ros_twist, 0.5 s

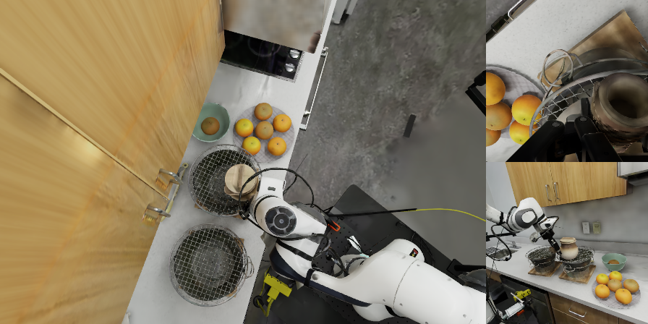R 441 61 413, 30 -13 -95, 24 97 -6, 36. Camera 353 220 1510, 18 -20 -96, -76 -65 0

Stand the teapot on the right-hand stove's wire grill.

twist: {linear: {x: 0.001, y: 0.001, z: 0.001}, angular: {x: 0.00, y: 0.00, z: 0.00}}
gripper: {position: 0.000}
